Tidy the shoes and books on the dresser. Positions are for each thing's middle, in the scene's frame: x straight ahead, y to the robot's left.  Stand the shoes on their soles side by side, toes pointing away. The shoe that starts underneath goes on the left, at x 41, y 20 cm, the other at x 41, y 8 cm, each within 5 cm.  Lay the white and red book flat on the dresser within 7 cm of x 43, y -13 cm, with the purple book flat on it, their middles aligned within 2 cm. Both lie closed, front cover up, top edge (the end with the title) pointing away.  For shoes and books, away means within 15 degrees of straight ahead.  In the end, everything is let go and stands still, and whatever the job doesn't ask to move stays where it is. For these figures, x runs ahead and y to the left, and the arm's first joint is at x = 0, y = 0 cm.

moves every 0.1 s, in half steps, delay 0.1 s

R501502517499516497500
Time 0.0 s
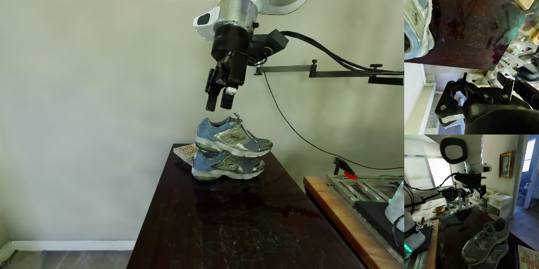C519 R507527353480593469529475407088e629423347

R500502534499532496500
R500504563499558491500
R503508587497576489500
R505510601498588487500
R506512603496592486500
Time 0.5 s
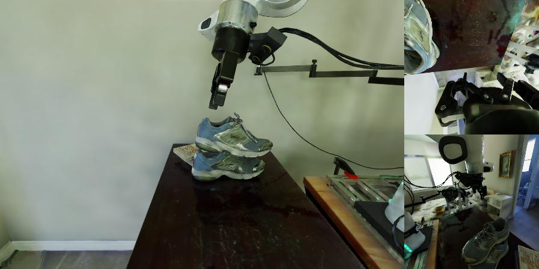C519 R506527361475593473500472404088e629423347

R507512601494594485500
R507512601494596487500
R505516601491596489500
R505518601491596489500
R505520601490596491500
